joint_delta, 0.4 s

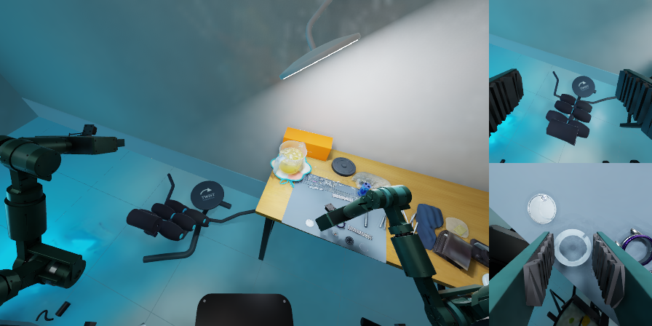R joints -94 82 98 -110 13 94 -10, 406 -316 51, 21 9 -97, 37 -93 -1, 31. L joints 57 79 -85 -117 0 103 -17, 552 448 340, 74 -2 -67, -3 -100 0, 80. Torso joints 60. Base. Camera 59 1 830, 64 0 -77, 0 -100 0

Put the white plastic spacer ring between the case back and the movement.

R488510502556490435486488 B500500500
